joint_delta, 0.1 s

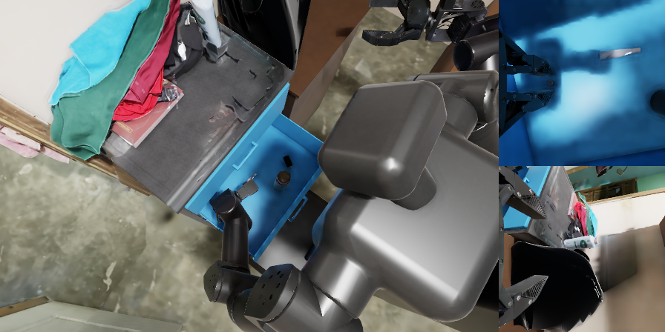R joints 42 -9 -74 -138 -42 33 64, 262 -448 202, 90 36 -25, 37 -93 -1, 103. L joints -20 21 -67 -65 -41 28 -49, 282 137 -387, 0 0 -100, -97 26 0, 28. Camera 135 201 835, 16 -21 -96, -79 -61 0

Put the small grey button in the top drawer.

L499497501511503494505499
